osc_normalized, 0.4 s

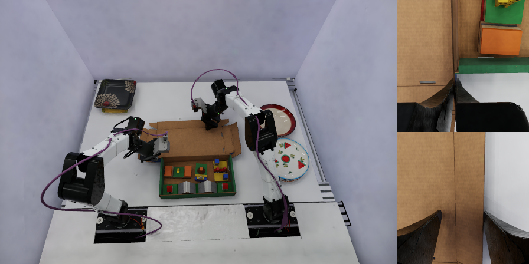R 442 -60 29, -5 62 -78, 100 1 -6, 54. L 252 174 41, 1 -62 -79, -100 -2 0, 2. Camera -158 4 953, 51 -2 -86, -3 -100 1

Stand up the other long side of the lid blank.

[-0.052, 0.001, 0.029, 0.005, -0.046, 0.005, -0.17, -0.019, 0.003, -0.004, -0.003, 0.020, -0.004, 1.00]
